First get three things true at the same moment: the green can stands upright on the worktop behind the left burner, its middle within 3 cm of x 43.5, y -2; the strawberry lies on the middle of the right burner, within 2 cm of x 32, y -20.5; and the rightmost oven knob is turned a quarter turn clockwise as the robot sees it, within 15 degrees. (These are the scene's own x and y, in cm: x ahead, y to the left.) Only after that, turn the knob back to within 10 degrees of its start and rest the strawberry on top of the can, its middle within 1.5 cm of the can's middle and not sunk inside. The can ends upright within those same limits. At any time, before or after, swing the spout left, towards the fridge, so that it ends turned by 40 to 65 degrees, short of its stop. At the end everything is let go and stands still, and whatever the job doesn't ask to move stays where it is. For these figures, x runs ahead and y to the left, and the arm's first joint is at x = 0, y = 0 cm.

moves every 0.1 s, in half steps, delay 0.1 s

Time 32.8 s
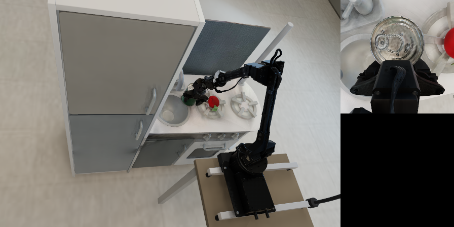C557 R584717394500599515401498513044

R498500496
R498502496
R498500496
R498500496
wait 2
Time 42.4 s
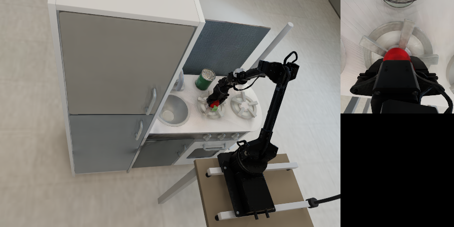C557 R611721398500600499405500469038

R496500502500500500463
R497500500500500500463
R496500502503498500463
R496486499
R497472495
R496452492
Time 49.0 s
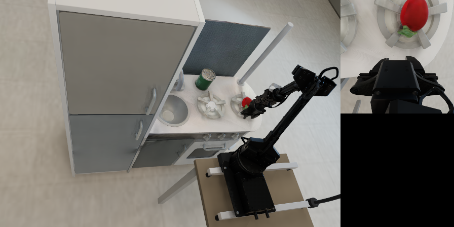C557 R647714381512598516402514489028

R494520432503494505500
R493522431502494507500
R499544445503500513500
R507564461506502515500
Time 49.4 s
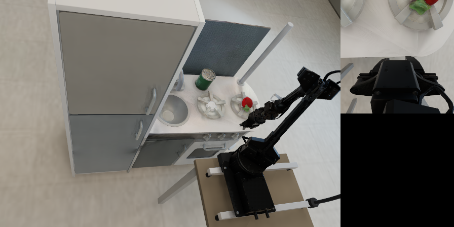C557 R645717371509597523402513483028

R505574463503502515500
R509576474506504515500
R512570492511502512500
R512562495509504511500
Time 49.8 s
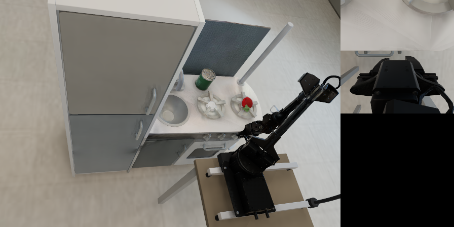C557 R646732367499596529401504484028

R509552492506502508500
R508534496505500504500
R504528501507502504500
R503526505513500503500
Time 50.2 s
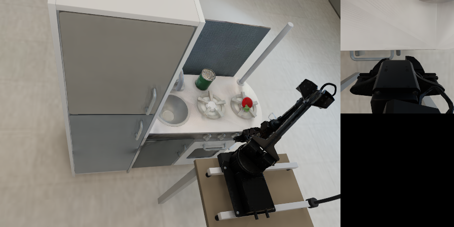C557 R647738367496594533401501486028

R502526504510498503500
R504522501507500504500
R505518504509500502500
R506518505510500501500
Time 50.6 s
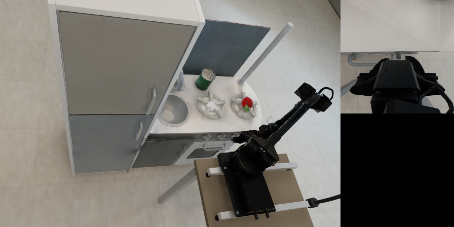C557 R647741368495592540401500486028

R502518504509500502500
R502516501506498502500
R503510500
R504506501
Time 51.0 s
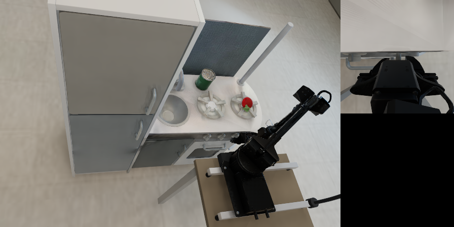C557 R646744368493590543401500486028

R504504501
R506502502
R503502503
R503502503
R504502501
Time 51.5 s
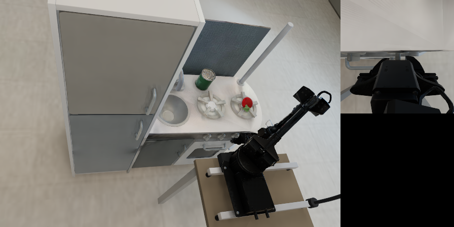C557 R647744369493590544401500485028

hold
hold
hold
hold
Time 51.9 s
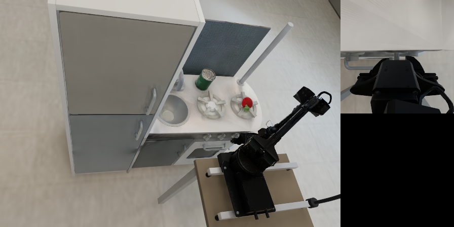C557 R647744369493590544401500485028

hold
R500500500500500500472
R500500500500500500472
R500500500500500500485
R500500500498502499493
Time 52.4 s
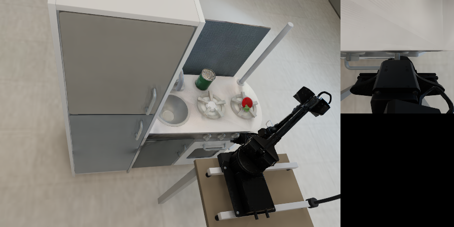C557 R647744369493590544401500485008

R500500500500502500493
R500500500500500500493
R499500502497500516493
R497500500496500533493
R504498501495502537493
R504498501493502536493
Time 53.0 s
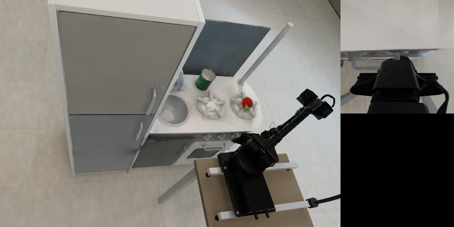C557 R646744369476587542403481485008

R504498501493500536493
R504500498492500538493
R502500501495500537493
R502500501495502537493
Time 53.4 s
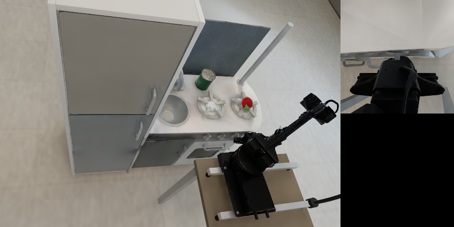C557 R646744368453580537412455487008

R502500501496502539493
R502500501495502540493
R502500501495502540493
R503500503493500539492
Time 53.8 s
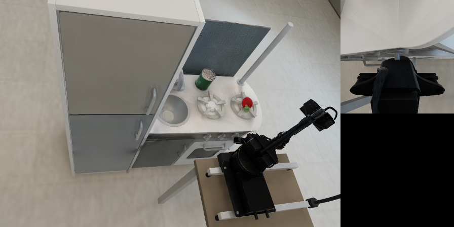C557 R645743368432565534429431489008

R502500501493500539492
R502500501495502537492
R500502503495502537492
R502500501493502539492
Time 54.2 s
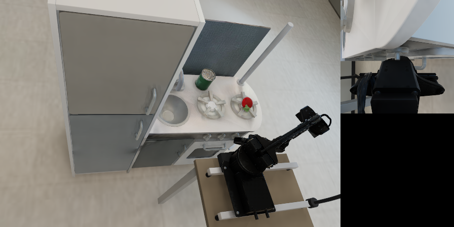C557 R645743368416544532451413493008

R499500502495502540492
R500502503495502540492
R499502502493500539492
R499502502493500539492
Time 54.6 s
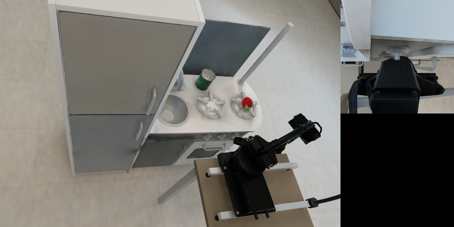C557 R645742368407519531479402497008

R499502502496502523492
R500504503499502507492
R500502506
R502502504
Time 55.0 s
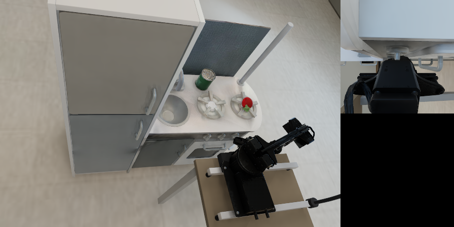C557 R645742368405510530490401499008

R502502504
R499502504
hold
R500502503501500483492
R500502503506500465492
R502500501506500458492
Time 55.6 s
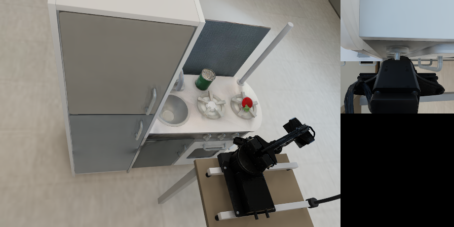C557 R645742368407517532481402497008

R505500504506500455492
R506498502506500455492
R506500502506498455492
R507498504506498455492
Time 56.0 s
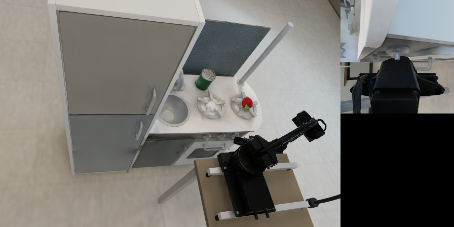C557 R645743368415541534454411492008

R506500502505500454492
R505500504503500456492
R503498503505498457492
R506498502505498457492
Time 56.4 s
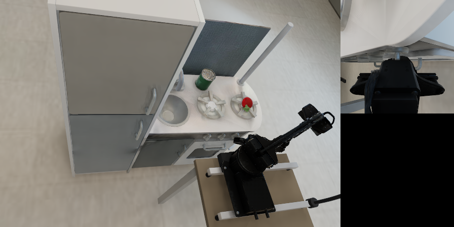C557 R645743368431563537430430489008

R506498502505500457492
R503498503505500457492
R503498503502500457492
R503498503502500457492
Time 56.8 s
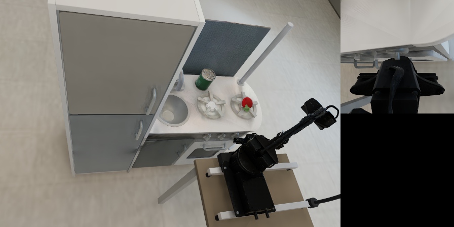C557 R646744368453578541412454486008

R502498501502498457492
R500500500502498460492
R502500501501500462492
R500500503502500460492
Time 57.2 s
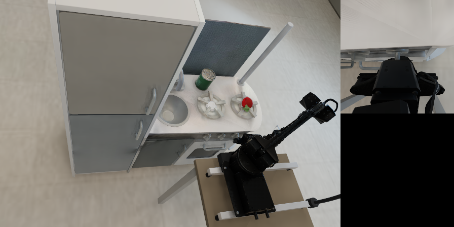C557 R647744368477587545403483484008

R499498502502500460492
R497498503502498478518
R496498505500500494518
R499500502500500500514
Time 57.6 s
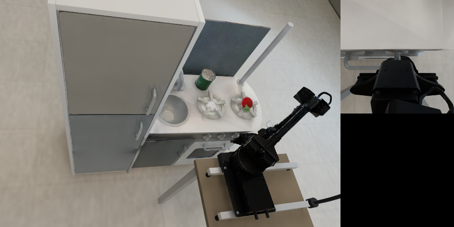C557 R647744368494589544401501486023

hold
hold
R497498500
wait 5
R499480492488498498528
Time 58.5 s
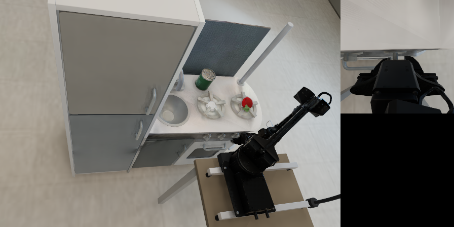C557 R648744369495589544401501486025

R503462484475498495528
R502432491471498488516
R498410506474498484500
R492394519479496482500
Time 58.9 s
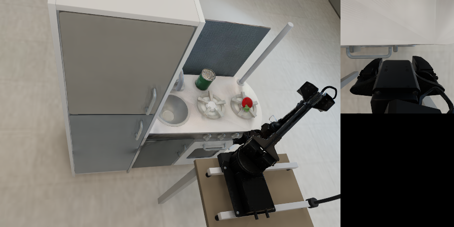C557 R648735365499597525401503485052

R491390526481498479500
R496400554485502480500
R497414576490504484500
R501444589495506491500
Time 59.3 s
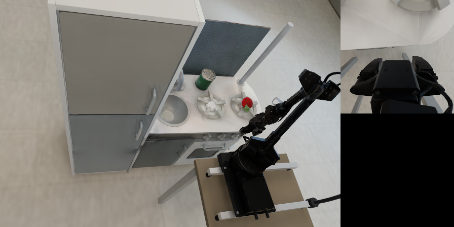C557 R648717370511599508401511491052

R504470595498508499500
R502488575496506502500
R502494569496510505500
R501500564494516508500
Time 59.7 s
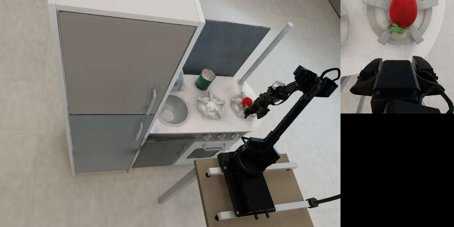C557 R651711387512599506401512498052

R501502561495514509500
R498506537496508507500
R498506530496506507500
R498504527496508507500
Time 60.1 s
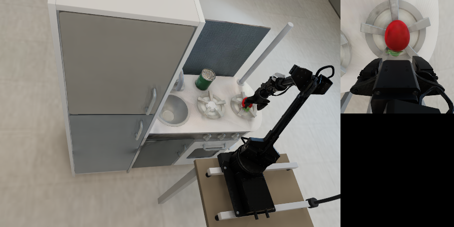C557 R652710396508600503400507506052

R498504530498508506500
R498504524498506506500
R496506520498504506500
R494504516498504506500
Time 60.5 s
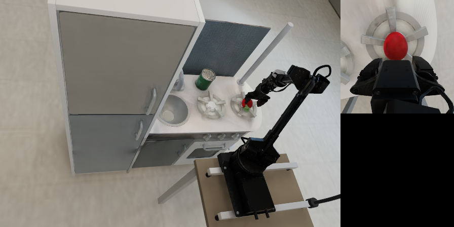C557 R653710401505600502401505510052

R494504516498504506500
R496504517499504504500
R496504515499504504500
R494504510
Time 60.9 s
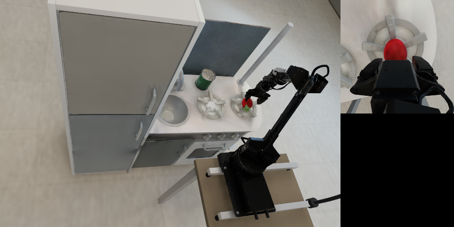C557 R654710404503600502401502512052

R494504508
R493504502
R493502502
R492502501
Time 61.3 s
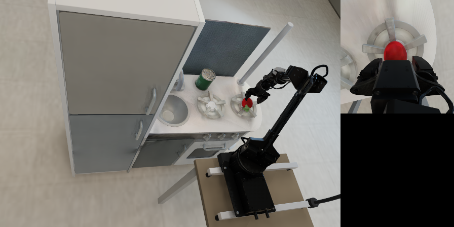C557 R654710405502600502401502512052

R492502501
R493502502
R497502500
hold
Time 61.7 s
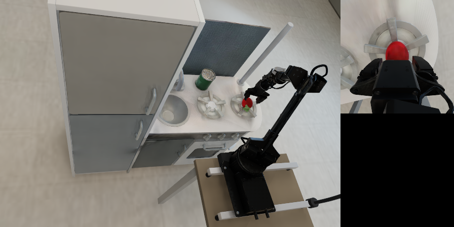C557 R653710405502600501401501512052

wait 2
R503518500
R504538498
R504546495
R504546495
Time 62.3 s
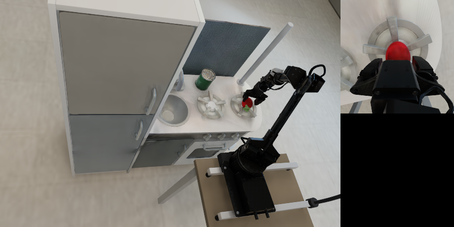C557 R653716404501600499401501512052

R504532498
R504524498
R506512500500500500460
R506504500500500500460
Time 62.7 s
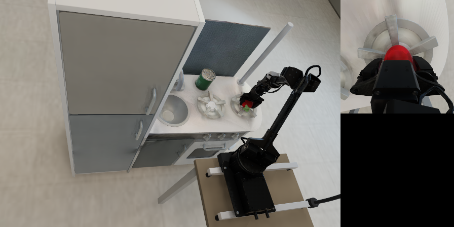C557 R653720404500600499401501513040

R506500500502502501461
R504500501503502500463
R506500500501502498463
R506500500501500498463
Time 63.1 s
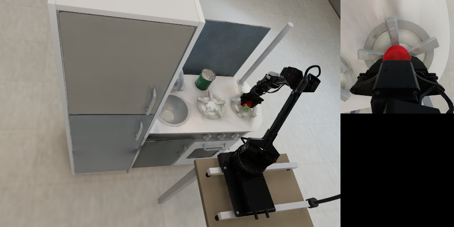C557 R652720404500600499401500513037

R497474500
R492450501
R474430507
R457410514
R438430524
R426454532
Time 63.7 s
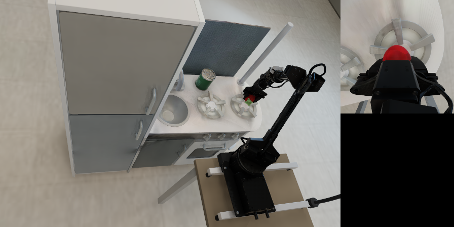C557 R648707407500600501401500517037

R430474527
R427480530
R428478536
R431478536
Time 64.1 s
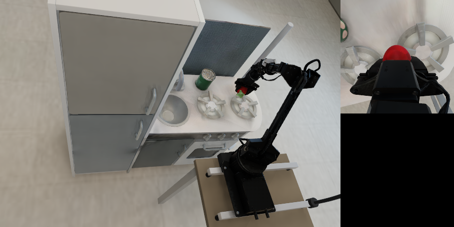C557 R635704412499600500401499517037

R428484533500496500490
R426486532
R430488530501494498490
R427496528498494499490
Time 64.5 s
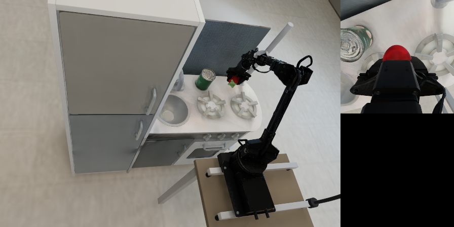C557 R623699419499600503401499517037

R426502526
R430502525498494499490
R453502513498494499490
R461504509
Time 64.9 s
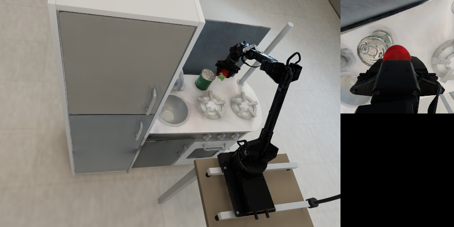C557 R612699424499600502401498516037

R465504510
R467506511
R469506508
R475504505
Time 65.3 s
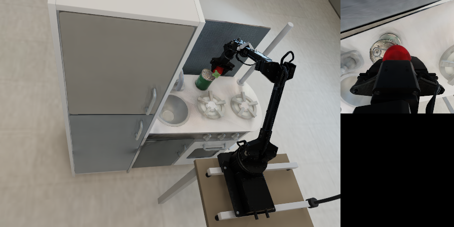C557 R607700427498600502401498516037

R479504503
R482502503
R482502503
R482502503
